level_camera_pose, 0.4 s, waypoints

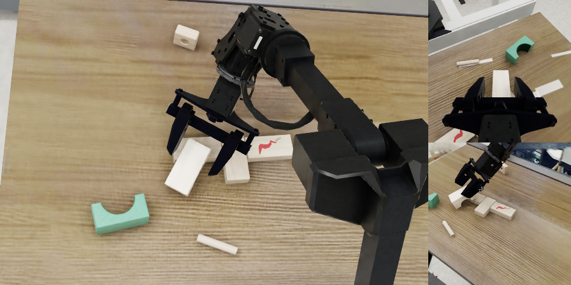R 83 683 290, -33 70 -63, -89 -1 45, 45. Camera 738, 14 90 40, 99 -15 0
R521671322467570437411499545045

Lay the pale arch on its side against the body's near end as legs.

R521676322468571437410499544045
